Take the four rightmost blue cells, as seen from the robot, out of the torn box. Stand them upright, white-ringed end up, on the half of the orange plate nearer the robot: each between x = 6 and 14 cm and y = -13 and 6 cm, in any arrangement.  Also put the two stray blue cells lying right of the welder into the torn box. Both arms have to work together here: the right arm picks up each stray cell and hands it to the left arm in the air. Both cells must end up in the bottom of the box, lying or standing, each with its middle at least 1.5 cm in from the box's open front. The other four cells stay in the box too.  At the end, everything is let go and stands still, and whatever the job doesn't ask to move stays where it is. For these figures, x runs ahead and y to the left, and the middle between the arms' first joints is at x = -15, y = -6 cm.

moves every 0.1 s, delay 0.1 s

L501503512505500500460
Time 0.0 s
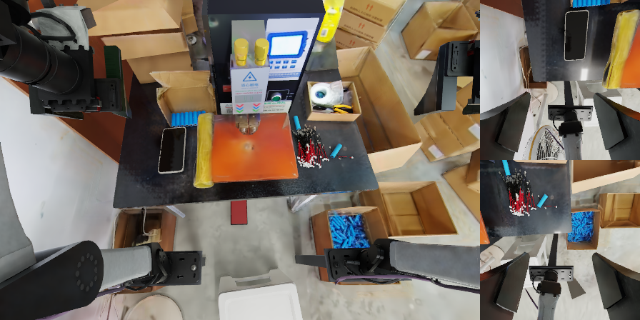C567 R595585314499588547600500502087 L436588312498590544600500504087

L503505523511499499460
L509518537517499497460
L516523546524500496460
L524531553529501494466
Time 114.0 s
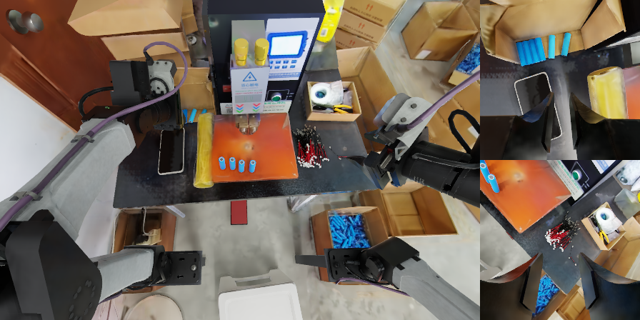C567 R555593298446552567558466574050 L458630338519570568598489485020

L496498493498500503500
L497496497
L498494499
L498493500
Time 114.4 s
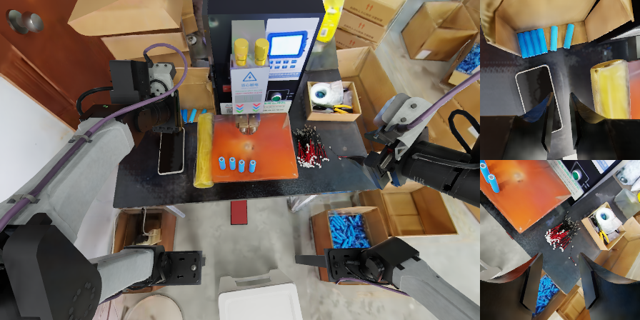C567 R555593298446552567558466574050 L458631336518573566598489485020

L498494500
L499495500
L500496500
L500498500
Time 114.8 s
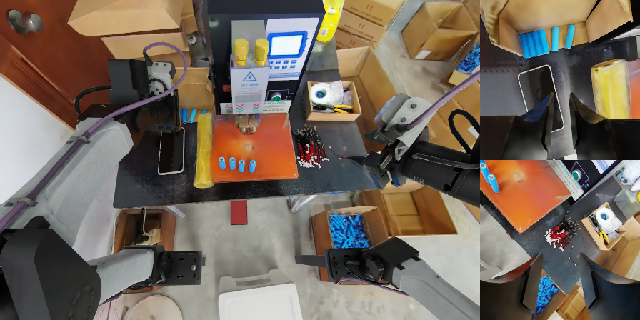C567 R555593298446552567558466574050 L457630336517572567598491485020

hold
hold
hold
hold
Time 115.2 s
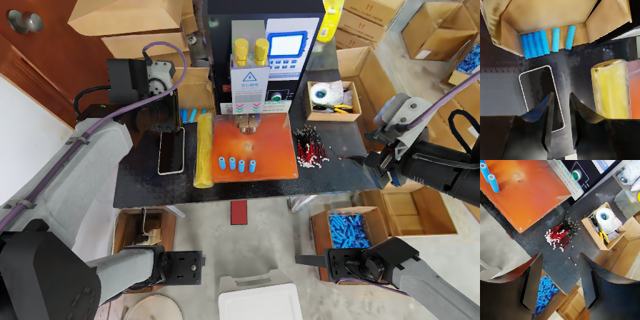C567 R555593298446552567558466574050 L457629336517572567598491485020

hold
hold
hold
hold
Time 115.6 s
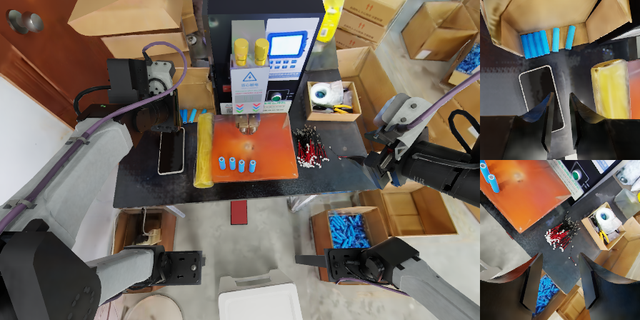C567 R555593298446552567558466574050 L457629336517572567598491485020

hold
hold
hold
hold
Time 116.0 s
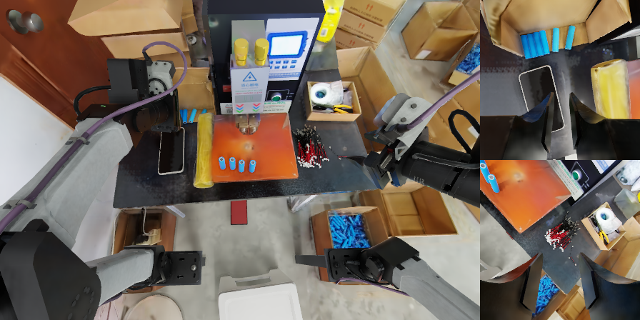C567 R555593298446552567558466574050 L457629336517572567598491485020

done
